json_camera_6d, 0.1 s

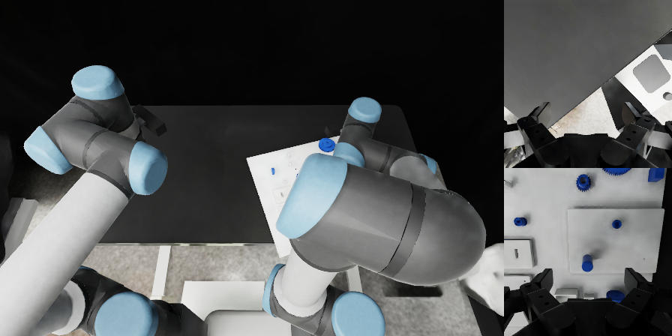R 286 11 1001, 1 54 84, 96 -24 14, 85. L -275 15 773, -1 57 82, 75 54 -38, 85. Camera 942, -1 -54 -84
{"right": {"position": [0.286, 0.011, 1.001], "rotation": [-0.276, -0.806, 0.524, 0.961, -0.237, 0.140], "gripper": 0.085}, "left": {"position": [-0.275, 0.015, 0.773], "rotation": [0.661, -0.612, 0.434, 0.750, 0.544, -0.376], "gripper": 0.085}}

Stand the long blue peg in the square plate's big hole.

{"right": {"position": [0.285, 0.026, 1.024], "rotation": [-0.275, -0.806, 0.525, 0.961, -0.237, 0.140], "gripper": 0.085}, "left": {"position": [-0.275, 0.015, 0.773], "rotation": [0.661, -0.612, 0.434, 0.750, 0.544, -0.376], "gripper": 0.085}}
